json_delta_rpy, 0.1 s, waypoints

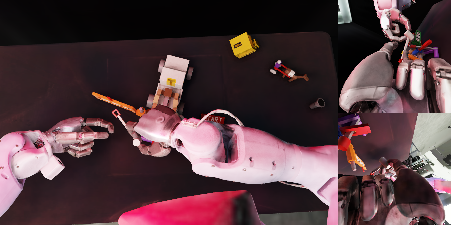R 333 93 181, -11 40 -91, -94 -35 -4, 17, tips -49 -75 197, -46 -101 197, -28 -75 101, -8 -76 93, 11 -84 84. L 361 171 183, -25 -96 15, 37 -24 -90, 27, tips -48 77 195, -47 114 194, -28 79 97, -7 80 91, 12 87 82. Camera 240 24 946, 20 -2 -98, -11 -99 0

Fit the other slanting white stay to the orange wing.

{"right": {"position": {"x": -0.3, "y": 0.2, "z": 0.1}, "rotation": {"roll": 0.1, "pitch": 0.2, "yaw": 0.1}, "grip": 0.00, "thumb": {"thumb_x": -0.1, "thumb_y": 0.2, "thumb_z": 0.1}, "index": {"index_x": 0.3, "index_y": 0.8, "index_z": -0.3}}, "left": {"position": {"x": -0.2, "y": 8.7, "z": 0.3}, "rotation": {"roll": 0.0, "pitch": 0.5, "yaw": 0.0}, "grip": 0.27, "middle": {"middle_x": -0.1, "middle_y": 0.2, "middle_z": -0.2}, "ring": {"ring_x": 0.0, "ring_y": -0.1, "ring_z": 0.1}}}
